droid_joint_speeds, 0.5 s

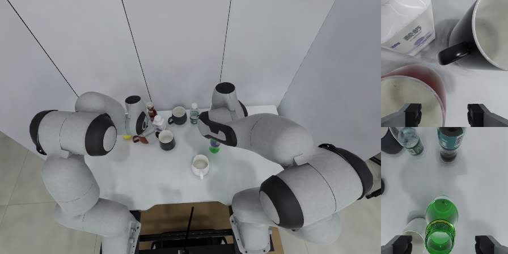R joints 6 -21 13 -155 6 134 58, 365 -185 244, 0 -1 -100, 1 -100 1, 62. L joints -14 15 0 -142 -8 151 98, 442 186 85, -11 -4 -99, -86 -49 11, 47. Camera -151 -41 1105, 53 -1 -85, -6 -100 -2

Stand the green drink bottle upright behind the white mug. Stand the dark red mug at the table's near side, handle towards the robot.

[0.00, 0.00, 0.00, 0.00, 0.00, 0.00, 0.00, 0.21, 0.00, 0.00, 0.00, 0.00, 0.00, 0.00, 0.00, 0.38]
